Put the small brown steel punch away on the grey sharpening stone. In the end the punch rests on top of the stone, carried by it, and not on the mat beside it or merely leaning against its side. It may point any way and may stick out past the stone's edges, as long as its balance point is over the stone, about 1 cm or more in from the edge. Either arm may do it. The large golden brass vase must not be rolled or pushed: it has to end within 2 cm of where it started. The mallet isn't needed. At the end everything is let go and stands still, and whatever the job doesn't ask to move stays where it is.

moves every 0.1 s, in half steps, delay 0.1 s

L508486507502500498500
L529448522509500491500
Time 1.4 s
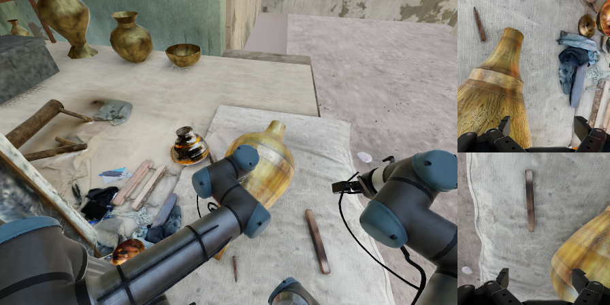C545 R600640350503588547400501504088 L493679370471593522406468512087

L557388546517500479500
L586314570528500466500
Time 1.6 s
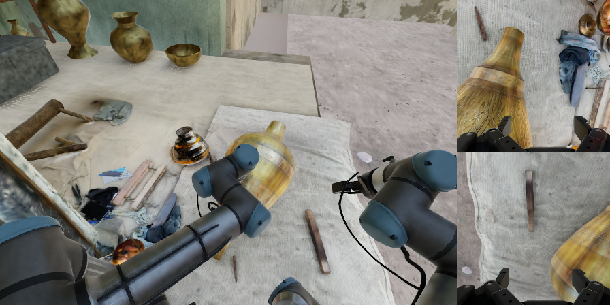C545 R600640350503588547400501504088 L494677371472593523406469511087

L605238585537500454500
L586276570531500460500
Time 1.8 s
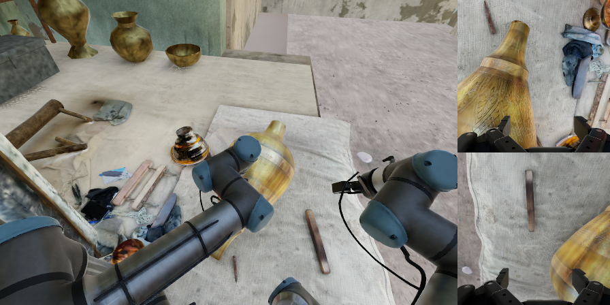C545 R600640350503588547400501504088 L498668375478594527404474510087

L586224570537500454500
L557294548528500466500
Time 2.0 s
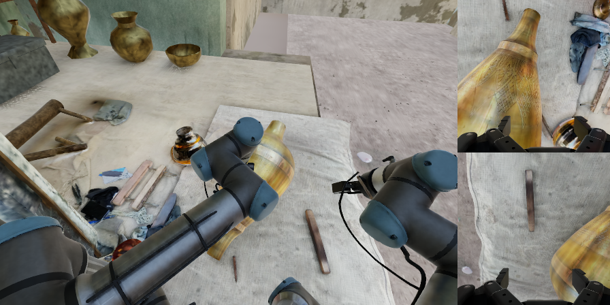C545 R600640350503588547400501504088 L505652380487593534402483508087

L555238546535500458500
L538298533526500468500
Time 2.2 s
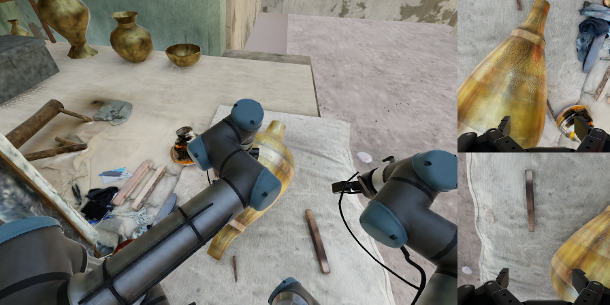C545 R600640350503588547400501504088 L509638383494591541401491507087

L534238528535500458500
L523298518526500468500
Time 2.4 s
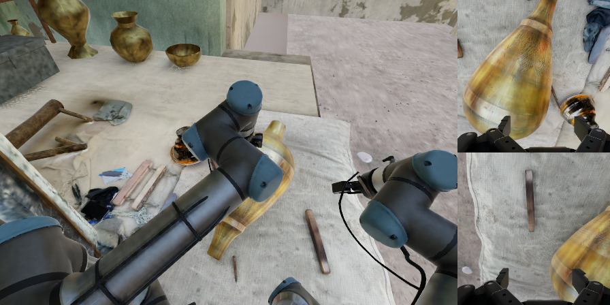C545 R600640350503588547400501504088 L512624385501589546400498507087

L515246513533500460500
L502214502537500456500
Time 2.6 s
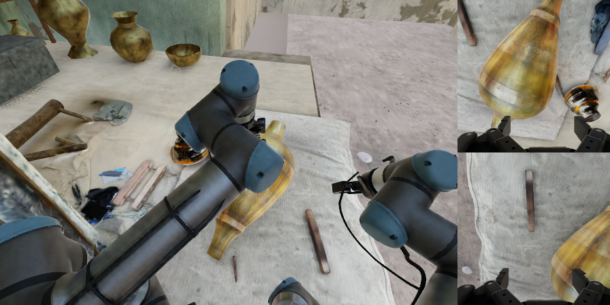C545 R600640350503588547400501504088 L514610387508585552400505507087

L498264498530500464500
L487258489531500462500
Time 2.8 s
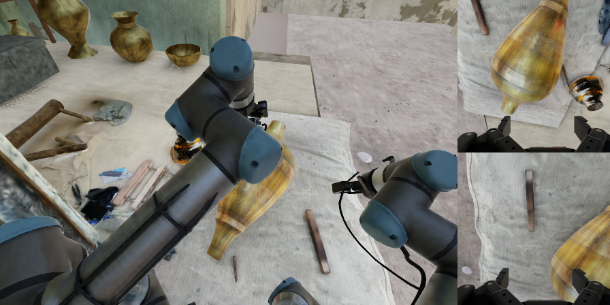C545 R600640350503588547400501504088 L514599387513582556401511507087

L479284483528500466500
L479322483522500471500
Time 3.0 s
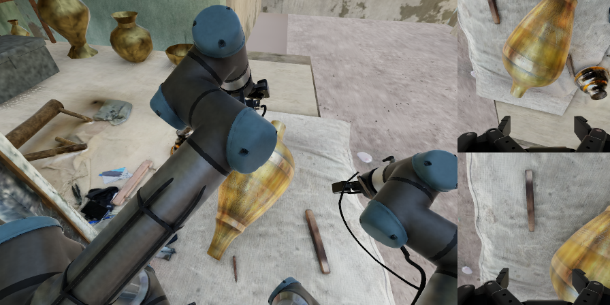C545 R600640350503588547400501504088 L514580387521575563402520509087

L483374485515500481500
L489422489509500489500
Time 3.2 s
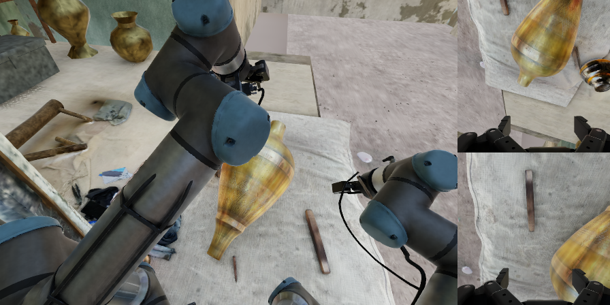C545 R600640350503588547400501504088 L512569386526570566404526510087

L492460493504500494500
L496482498
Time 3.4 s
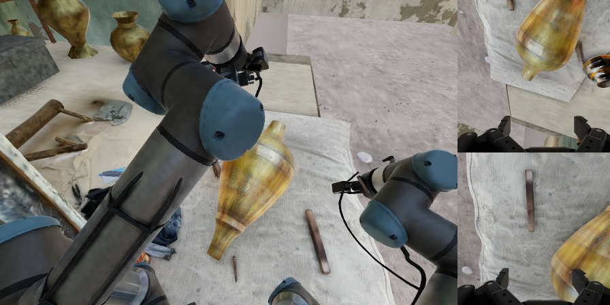C545 R600640350503588547400501504088 L512564385528568568405528510087

L498492500
hold
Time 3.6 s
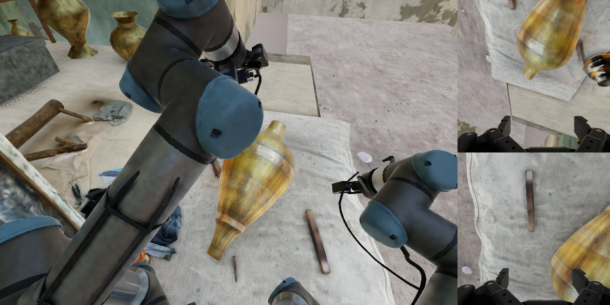C545 R600640350503588547400501504088 L511562385528567568405529511087

hold
hold
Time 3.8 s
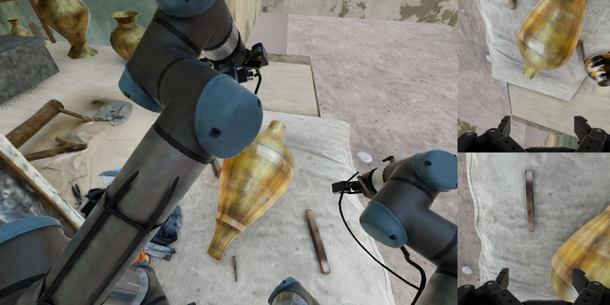C545 R600640350503588547400501504088 L511561385528567568405529511087

hold
R496506504
R485520511498498504500
R464546524493498508500
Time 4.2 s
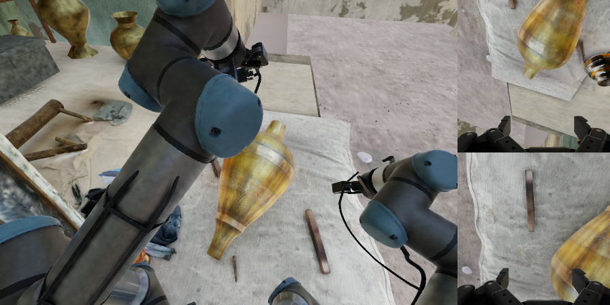C545 R600640350503588547400501504088 L511561385528567568405529511087

R439576538487496513500
R407608550481494517500
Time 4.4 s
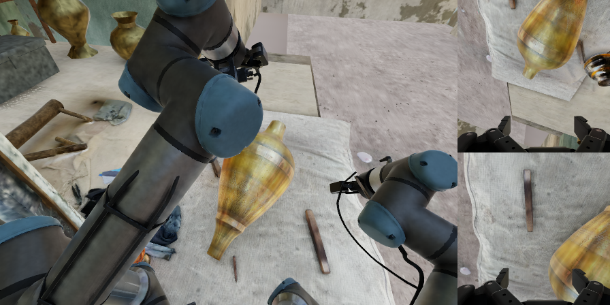C545 R599641350502589546400500504088 L511561385528567568405529511087

R372640556475492518500
R338670552471490520500
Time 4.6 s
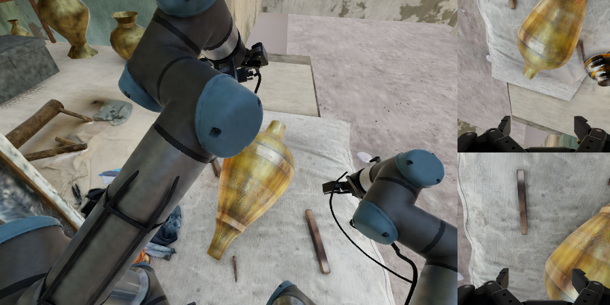C545 R595646353499590544400497503088 L511561385528567568405529511087

R303694539465490518500
R340656526473492512500
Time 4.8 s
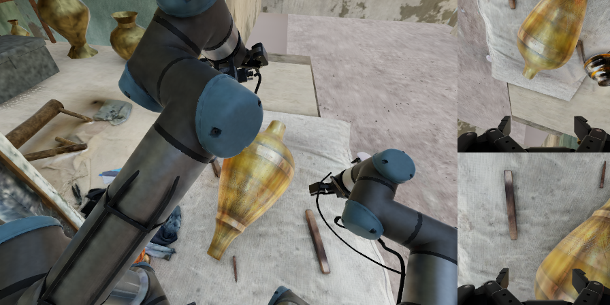C545 R584658357493593537400492501088 L511561385528567568405529511087

R317668504469492508500
R299680479468492504500
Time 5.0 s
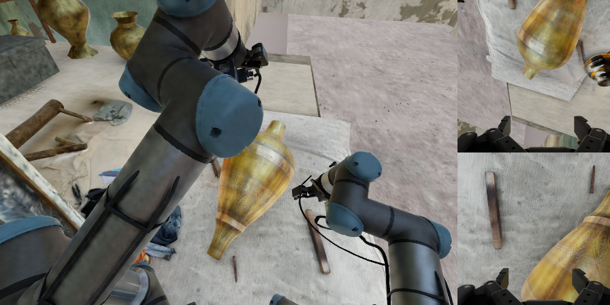C545 R575666359490594532401489500088 L511561385528567568405529511087

R337644478474494502500
R317662452472492498500
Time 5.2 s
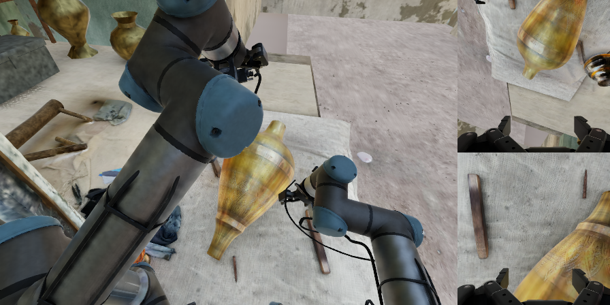C545 R565676360488596526401487499088 L511561385528567568405529511087

R307674423472492494500
R346640432478494495500
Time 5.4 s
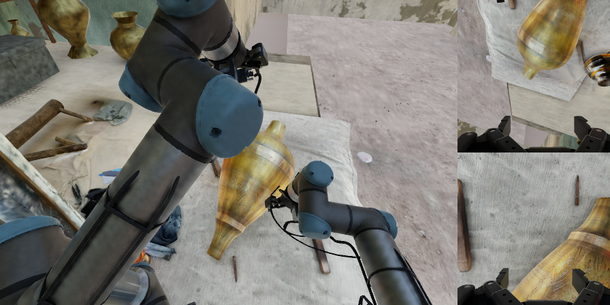C545 R551688357487597519401487498088 L511561385528567568405529511087

R338650403477492490500
R341654382479492487500
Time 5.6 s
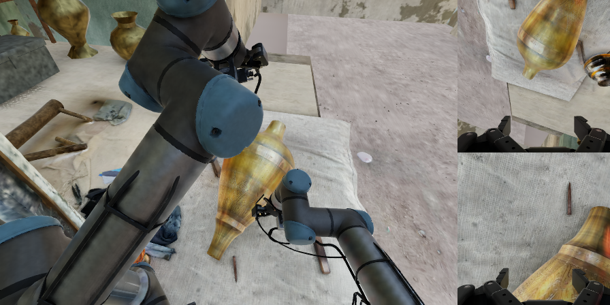C545 R540698353488598513401488497088 L511561385528567568405529511087

R343660360479492483500
R381624384485494485500
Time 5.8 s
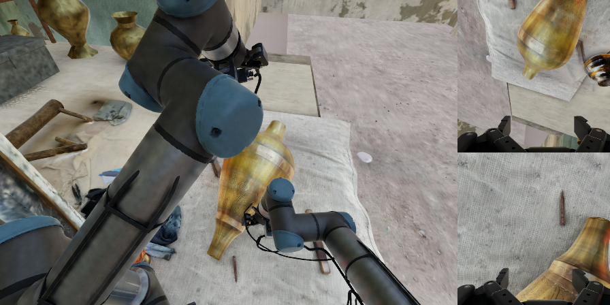C545 R533704348489599510401489497088 L511561385528567568405529511087

R396616377487494485500
R415602382489494485500
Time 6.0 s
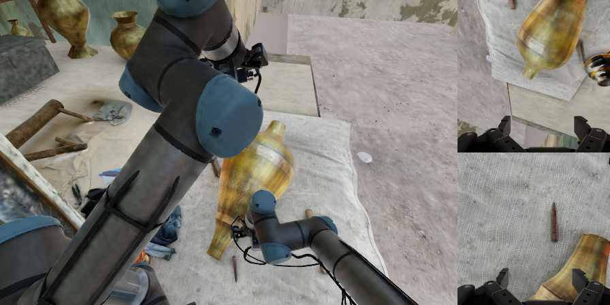C545 R522715338493600505400494495088 L511561385528567568405529511087

R431590389491494487500
R448572410495496490500
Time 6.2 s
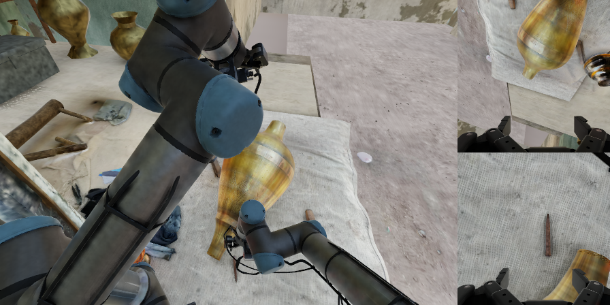C545 R517721332496600502400496494088 L511561385528567568405529511087

R468548440497498492500
R482528463
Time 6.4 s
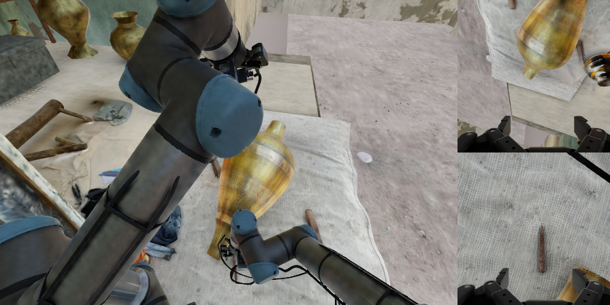C545 R514725327498600501400498493088 L511561385528567568405529511087

R491516481
R497508490
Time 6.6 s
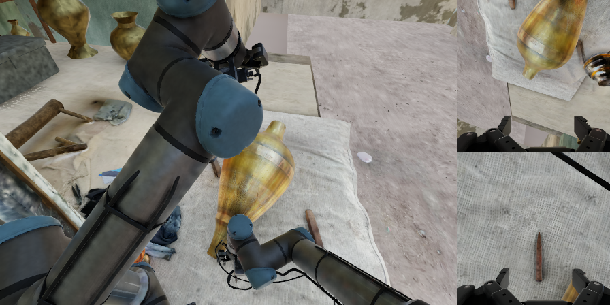C545 R512728323500600500400500493088 L511561385528567568405529511087

R498504496
hold
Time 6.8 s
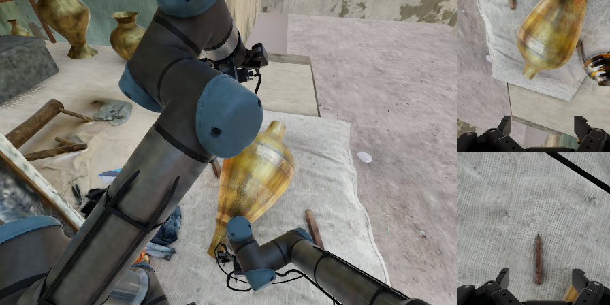C545 R512728322500600500400500493088 L511561385528567568405529511087

hold
hold
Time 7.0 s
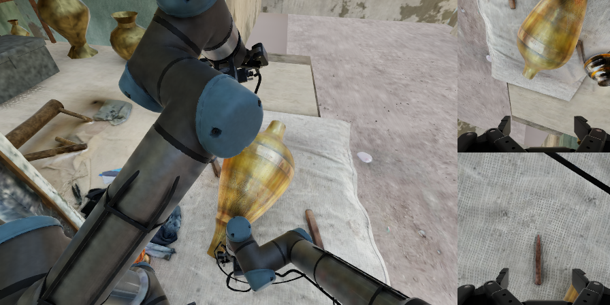C545 R512729322500600500400500493088 L511561385528567568405529511087

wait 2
R500512502500500502477
R500524504500500502477
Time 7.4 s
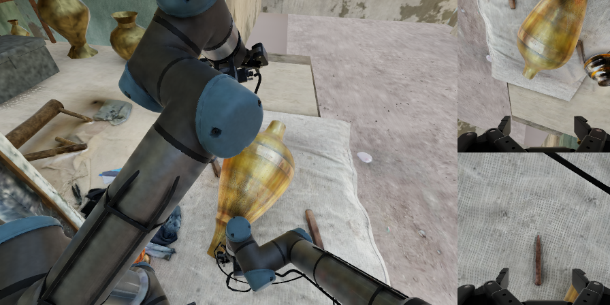C545 R512729322501600500400501493088 L511561385528567568405529511087

R500524504500500502477
R500532504
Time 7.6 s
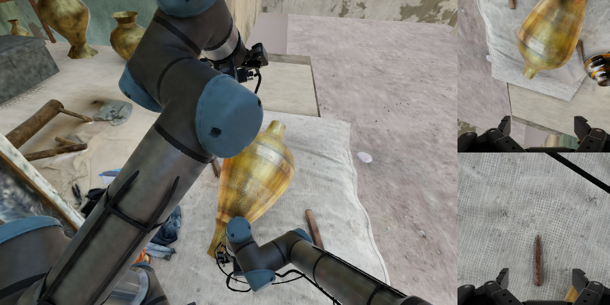C545 R512730322500600500400500493084 L511561385528567568405529511087

R500536504500500500462
R500532502500500500476
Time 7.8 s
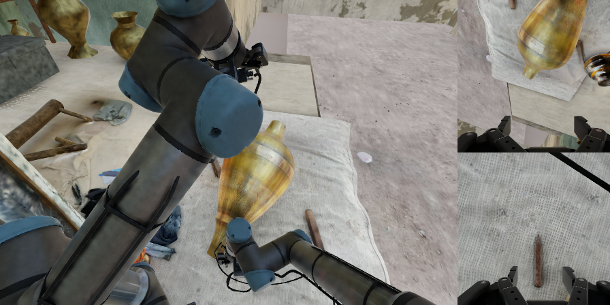C545 R512732323500600500400500493065 L511561385528567568405529511087

R500536502500500500477
R500538502500500500477
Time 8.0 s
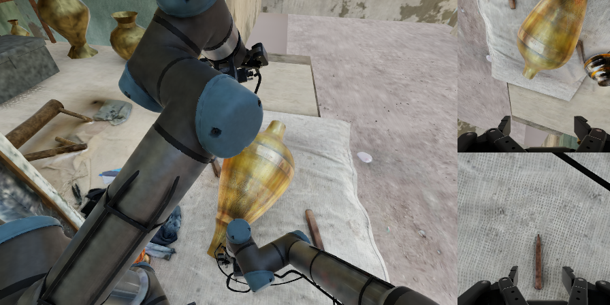C545 R512734323500600500400500493061 L511561385528567568405529511087

R500532502500500500485
R500536502
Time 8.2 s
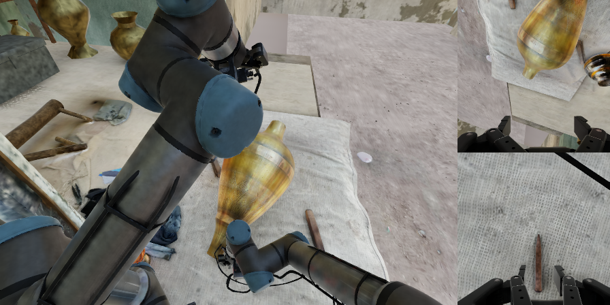C545 R512736323500600500400500493042 L511561385528567568405529511087

R500538502
R500534502
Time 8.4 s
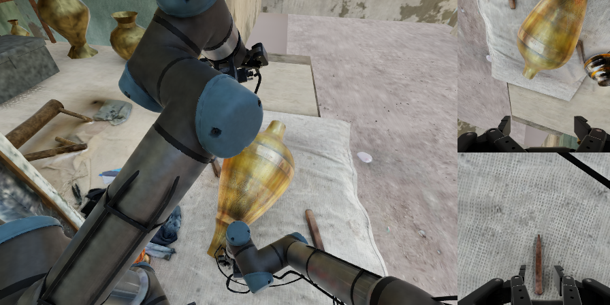C545 R512738323500600500400500493042 L511561385528567568405529511087

R502530502
R502526500
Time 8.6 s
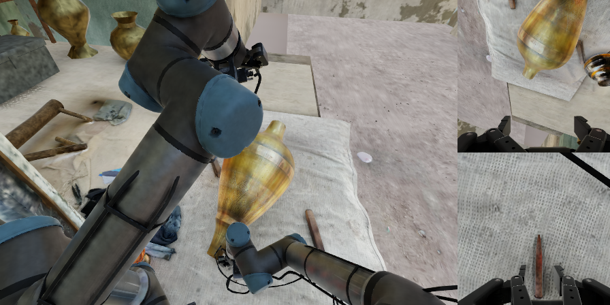C545 R511740323500600500400500493042 L511561385528567568405529511087

R502520500500500500495
R502516500500500500495
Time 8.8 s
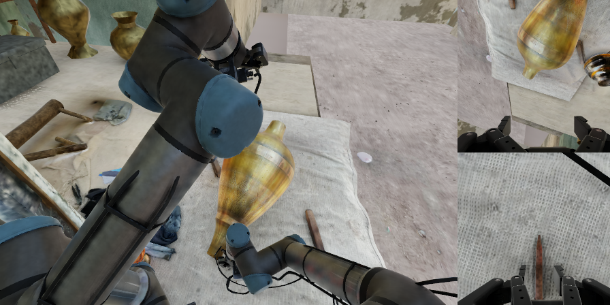C545 R512742323500600500400500493042 L511561385528567568405529511087

R500512500500500500487
R500508500500500500487
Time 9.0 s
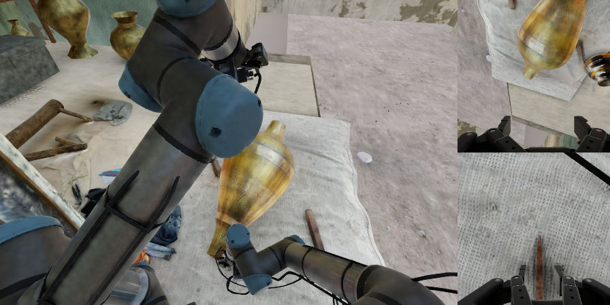C545 R512743323500600500400500493041 L511561385528567568405529511087

R500504500500500500482
R500502500500500500485
